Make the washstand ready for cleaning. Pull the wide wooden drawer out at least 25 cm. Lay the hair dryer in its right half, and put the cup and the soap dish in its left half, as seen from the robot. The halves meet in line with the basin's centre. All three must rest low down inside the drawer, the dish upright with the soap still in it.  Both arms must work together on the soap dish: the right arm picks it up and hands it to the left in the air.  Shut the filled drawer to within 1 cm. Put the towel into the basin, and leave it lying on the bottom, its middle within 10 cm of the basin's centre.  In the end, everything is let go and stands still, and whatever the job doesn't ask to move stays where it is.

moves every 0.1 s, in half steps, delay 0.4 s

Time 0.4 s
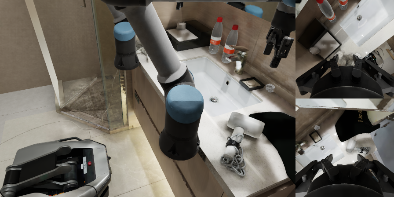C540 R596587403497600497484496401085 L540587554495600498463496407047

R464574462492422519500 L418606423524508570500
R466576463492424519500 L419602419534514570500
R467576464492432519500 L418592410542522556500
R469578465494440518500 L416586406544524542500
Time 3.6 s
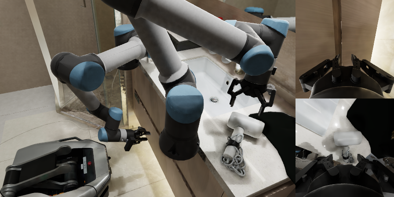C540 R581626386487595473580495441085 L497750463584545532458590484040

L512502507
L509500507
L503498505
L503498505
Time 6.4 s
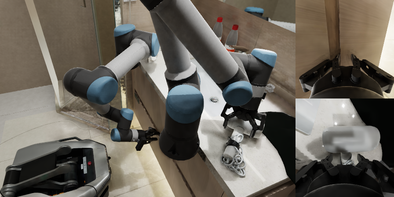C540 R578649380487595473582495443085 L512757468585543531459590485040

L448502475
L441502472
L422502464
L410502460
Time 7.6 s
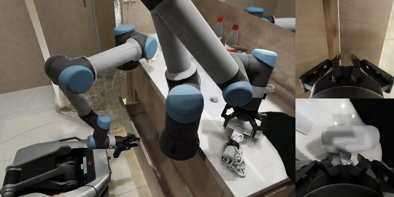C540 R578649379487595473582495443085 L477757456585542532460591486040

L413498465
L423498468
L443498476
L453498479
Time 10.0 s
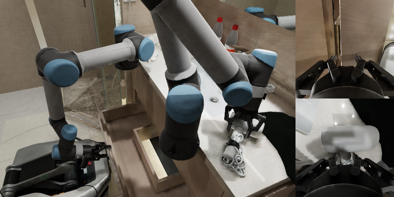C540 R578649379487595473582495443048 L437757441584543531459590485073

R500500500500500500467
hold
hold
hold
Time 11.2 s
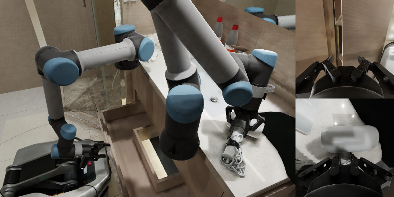C540 R578649379487595473582495443033 L437754440585543531459590485085

L539352538505470509500
L551360548506466512500
L558364553506464515500
R500494500 L566370559506460515500
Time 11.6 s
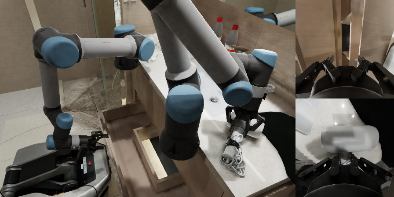C540 R578649379487595473582495443033 L437732442582544536459590484085

R500490500 L568372563505458514500
R500476500 L572378567503458515500
R500468500 L575380569502458517500
R502448501 L577384573502456517500
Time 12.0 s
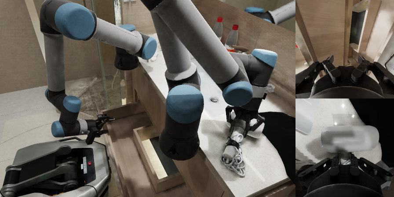C540 R578649379487595473582495443033 L446706451569548554456587478085

R502436501 L579386574502454517500
R490420520501492498490 L579390577499454517500
R475414539501482498490 L581392578496454518500
R454426565501468498490 L582398584495454516500
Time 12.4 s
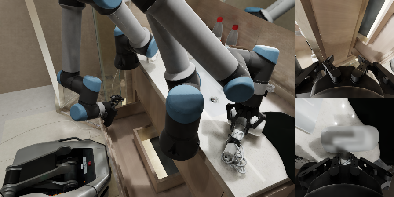C540 R578644379487595473582495443033 L460683464547552571455583468085

R444442578500462500490 L585402587493454515500
R433466589500456500490 L585408592492452514500
R431476591498454499490 L587412593489452511500
R426488592500452497490 L586422601488450509500
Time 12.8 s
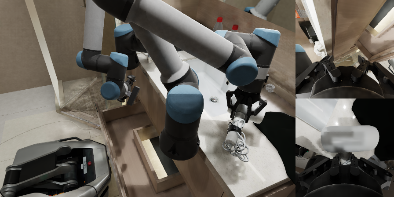C540 R575631384489596473585495448033 L474663479518556581458579455085

R423492589501452498490 L588428605488450506500
R418500586500452500490 L592444613489446501500
R416504582500452500490 L594454617488446499500
R411510578500454500490 L593468621489444494500
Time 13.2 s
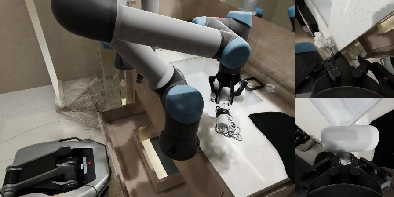C540 R563624399497595470596495474033 L490646495489561578468573439085

R411512575501458498490 L589474623489444491500
R406518571500462500490 L585480628490446484500
R403520566500464500490 L583484631488450480500
R393528559500468500490 L579486636491456470500
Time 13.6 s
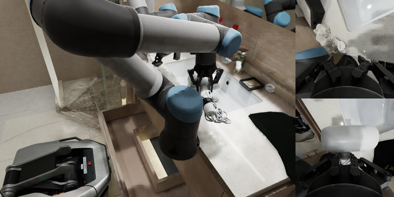C540 R548625415506595471600495504033 L506636516464566566491567427085

R384534554501470498490 L577486639490460464500
R374548544500478500490 L572482642493466447500
R369558535502482501490 L569476643492468435500
R372574514500490500490 L562470645502474420500
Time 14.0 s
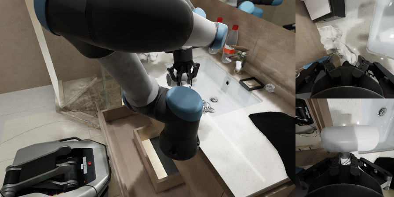C540 R531628427513595473596495528033 L522633539452575546523561424085

R377584498500494500490 L558468647509478413500
R393602477500496500490 L550468638524484414500
R406612467500494500490 L544468626530484422500
R426624458500490500490 L533468604533486435500
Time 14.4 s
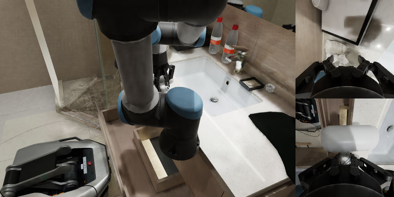C540 R509637435516595475591495541033 L535630565472590533557543430085

R437628454500486500490 L527470592532486443500
R452634447500484500490 L517476566525488458500
R456636446500482500490 L511484551521490470500
R469638443497484500490 L504490531512494484500
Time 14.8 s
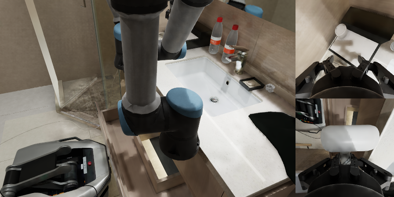C540 R490656432518596476590494544033 L544624589516588545580515442085

R474638442497482500490 L501494521507496491500
R484638442498484499490 L500496510
R490640441500486500490 L498500506
R502642446500490500490 L498500503
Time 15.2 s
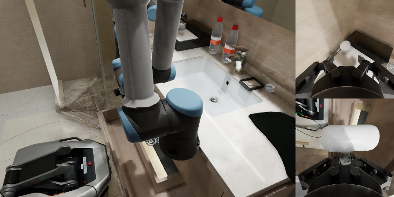C540 R481681423520596478585494553033 L548620601534573559586502449085

R508642451498494499490
R518642458500500497490
R524642463500506497490
R531638471500512500490
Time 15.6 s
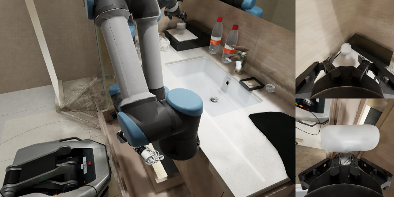C540 R478706414522596480580495560033 L548619602535571561587500450085

R533634477499516502490
R524614488499514502490
R515596494499508502490
R504568498
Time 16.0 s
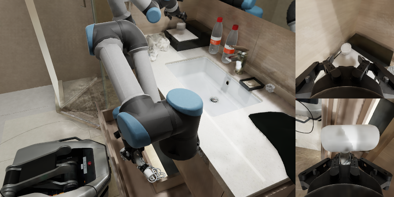C540 R481732407522595480580494560033 L548619602535571561587500450085

R502556497
R500536497
R501524496
R501510496
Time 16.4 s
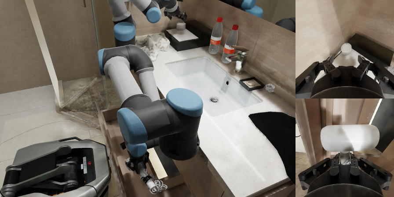C540 R485753405520596478584495554033 L548619603535571561587500450085

R500504497
hold
hold
hold
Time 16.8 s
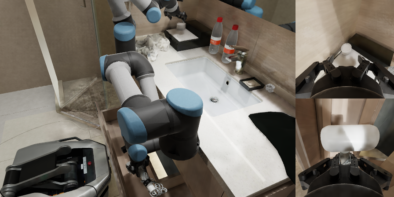C540 R485759405520596478584495554033 L548619603535571561587500450085

hold
R500512497 L505508507500500500481
R500526497 L510516513500500500481
R500560497 L521534529500500500483
R500584497 L526544538
R501608496 L530554546
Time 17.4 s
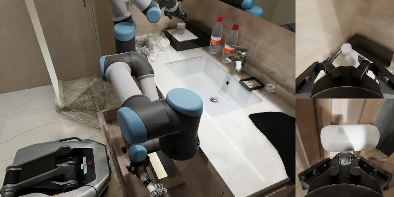C540 R485760404520596478584495554033 L548619603535571561587500450084

R501614496 L528552545
R501604496 L523546538
R501588496 L520540533
R501564496 L514530524
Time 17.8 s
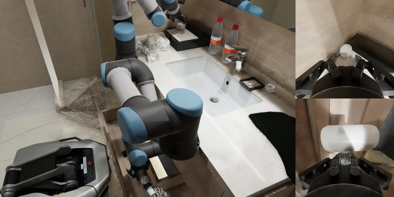C540 R485771405520596478584495553033 L552625608535571561587500450066

R501550496 L512526520
R501534496 L507516511
R501528496 L507512508
R501520496 L503504502
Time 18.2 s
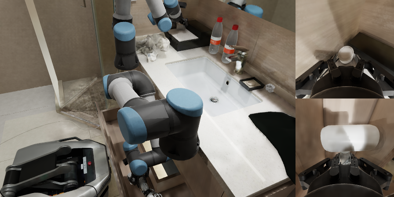C540 R485789405520596478584495553033 L556633615535571561587500450066

R501514496
R501506496
R501502496
hold
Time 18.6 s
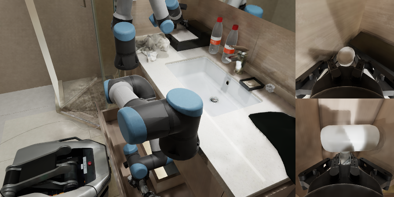C540 R485796405520596478584495553033 L557636618535571561587500450066

hold
hold
hold
hold
R500500500500500500517 L498500499500500500460
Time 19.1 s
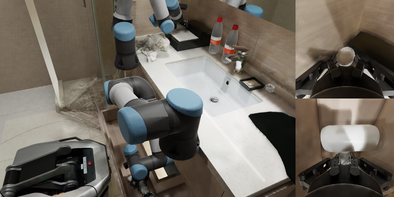C540 R485797404520596478584495553033 L558636618535571561587500450066

R500500500500500500517 L500500500500500500460
R500500500500500500517 L500500500500500500460
R500500500500500500512 L500502500500500500460
L498502499500500500460
L498502499500500500460
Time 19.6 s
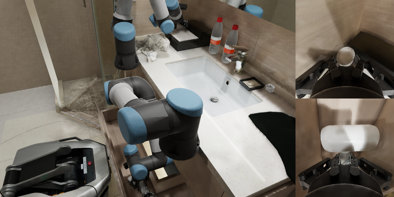C540 R485797404520596478584495554036 L558636618535571561587500450059

hold
hold
hold
hold
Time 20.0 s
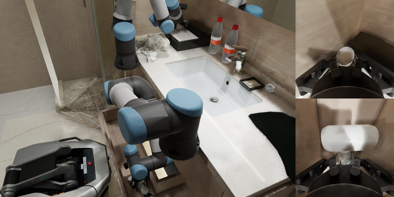C540 R485797404520596478584495554050 L557636618535571561587500450054

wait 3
R500488500
R500474500
R499438502 L500496497
R498412503 L499490494
R498376506 L497474488
R498358506 L495462483
R497344510504500495500 L493440474
R497342513505500491500 L492428468
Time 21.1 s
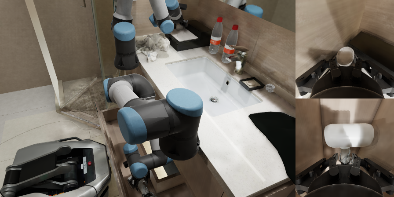C540 R486790403520595478584495554050 L557636617535571561587500450054

R500342520512500481500 L496430459501492498490
R502342524516500477500 L500444457501486498490
R504344531521502473500 L507464455501480498490
R504344534520506475500 L510474455498478499490
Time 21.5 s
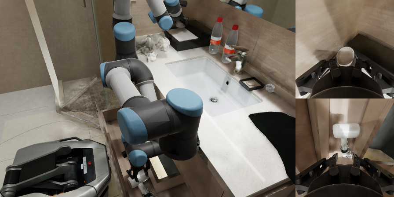C540 R485764404521595478584493554050 L556629614535571561587501450054

R509346537523512477500 L513488454498474499490
R512346540523516480500 L514492455500474497490
R518348542526520483500 L513500454501474498490
R521346544528522487500 L513502454501476498490
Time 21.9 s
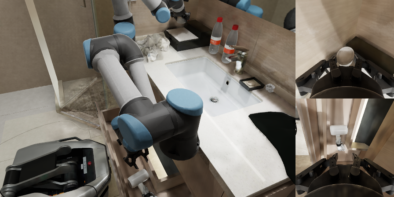C540 R486736407535593487582476552050 L556620606529571564591501458054

R526348545531522489500 L508504451501474498490
R529350548533524490500 L507506449501476498490
R536352548535526491500 L502506443500476497490
R540352549538528494500 L498508440500476497490
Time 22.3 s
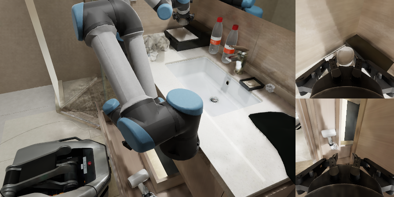C540 R489708414546589496583459538050 L557620598517571568596501474054

R552356551539528495500 L490508431500476497490
R559362554541530496500 L485508425501478498490
R577372555540536498500 L476506417501480498490
R588378556540540498500 L469504413500480497490
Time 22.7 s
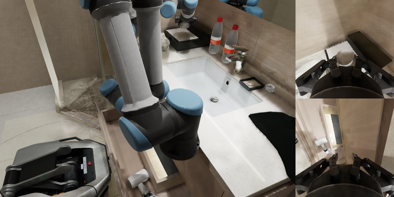C540 R495680422552585506584448515050 L557622588507571570599501489054

R607396555537544498500 L457504403500480497490
R618408554535548497500 L449504397498480499490
R631426549532550497500 L433506384498482499490
R638434547534550499500 L422508376498482499490
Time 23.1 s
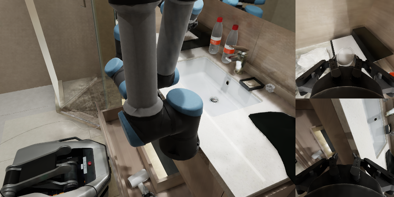C540 R506656431556581516583446485050 L553625574497570571600501503054

R645446542536548500500 L410510371500486497490
R648452537537548501500 L405512375500486497490
R652462533538544500500 L398516380498490499490
R655468529538540500500 L396518383498492499490
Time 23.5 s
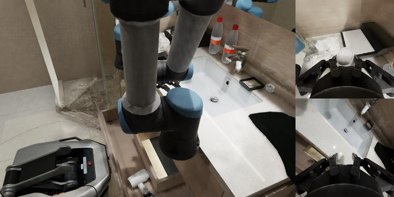C540 R528640441562577516572452450050 L543626555488570570599501515054

R656478528540536498500 L391524389
R657484526540532498500 L389530395500496500490
R657498526536526496500 L383538403
R657508526534522496500 L382544408
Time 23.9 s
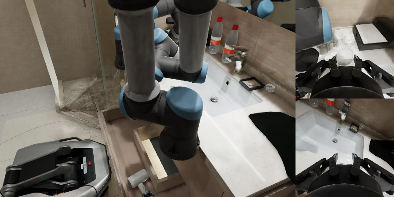C540 R555631448566573515553468422050 L525629532483570569597500523054

R646528528527516498500 L379556418
R634540526522512497500 L380566424
R602546522511506499500 L384584440498502499490
R576546516506504499500 L391598451498506499490
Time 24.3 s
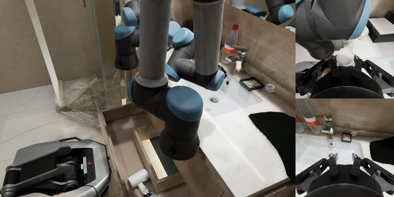C540 R583630453571568519536488408050 L504635514482570569597500525054

R544532512 L405618472500508500490
R531522506 L414626483500508500490
R516508502 L426634501500508500490
R510502500 L433636508500508500490
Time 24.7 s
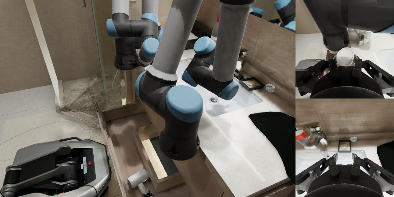C540 R605637458573565523530500405050 L483648501483571569597500525054

R504498501 L444638517500508500490
R503498500 L448636521500508500490
R503498500 L454638530500506500490
L456642534502506501490
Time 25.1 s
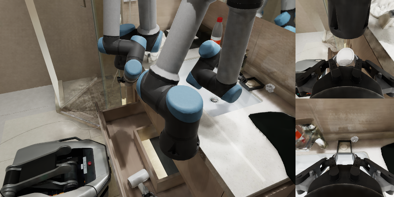C540 R610641459573565523530500404050 L467672498487571569598500519054

L461646540
L462648539
L467648543
L470648542498496499490
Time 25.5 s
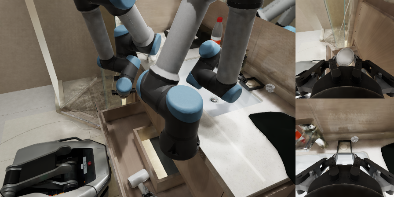C540 R610641459573565523530500404050 L458697503490571570599500515054

L475648542
L478650538500494500490
L482646529500494503490
L487640523500494503490
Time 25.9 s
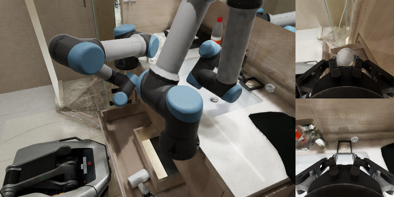C540 R610641459573565523530500404050 L452724510490570570599500514054

L493612512
L496588505
L497554498
L497538498
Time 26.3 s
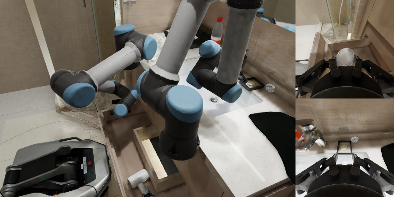C540 R610641459573565523529500404050 L448751517488570570599500517054

L497518498
L498510499
hold
hold
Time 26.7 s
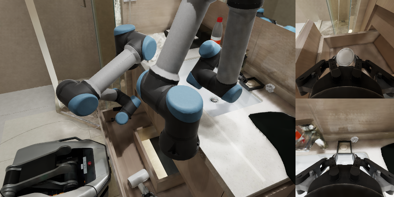C540 R610641459573565523529500404050 L448766518487570570598500518054

L497502498
hold
hold
hold
R509508505498500499535 L498510499
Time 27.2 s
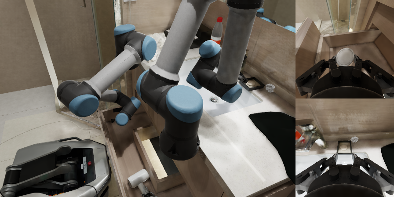C540 R610641459573565523529500404050 L448768518487570570598500518054

R515514510498502499535 L498522499
R529530515500504500534 L500552500
R536538518502504501521 L502576501
R542544518500502500509 L502596501
R539540515 L502602501
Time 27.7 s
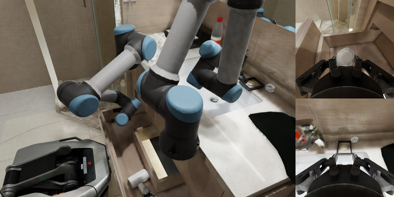C540 R611641460573564522529500404057 L447769518487570570598500518054

R533534510 L502588501
R528530509 L502572501
R521522506 L500550500
R516520505 L500542500
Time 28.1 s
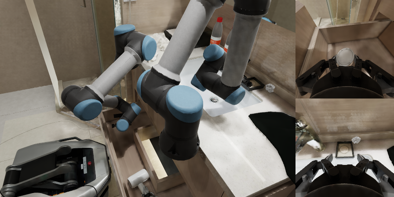C540 R618647463574564521527500404085 L447783518487571570598500518054

R510514503 L502530501
R508512503 L502524501
R502506501 L502516501
R500504500 L500512500
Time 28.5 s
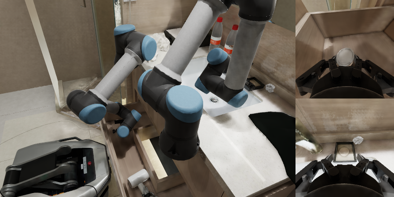C540 R623652464574564521527500404085 L447796518487571570598500518054

L502506501
hold
hold
hold
